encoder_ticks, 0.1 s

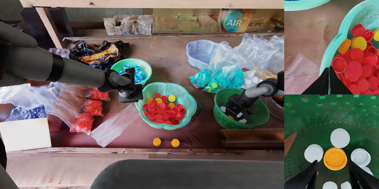R joints -56 61 -73 -73 -15 -33 -57, 436 -342 38, -11 14 -98, 82 58 -1, 45. L joints -76 38 -101 -92 123 5 18, 501 87 86, 46 -31 -83, -11 -95 30, 1. Torso joints 612. Base. Camera 62 58 564, 69 1 -72, 2 -100 0
1409,2737,1223,1223,1877,1669,1404,45,1181,2478,899,1006,3453,2106,2248,1,612,0,0,2048

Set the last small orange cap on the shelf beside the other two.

1349,2777,1217,1181,1934,1669,1347,45,1181,2478,899,1006,3453,2106,2248,0,612,0,0,2048
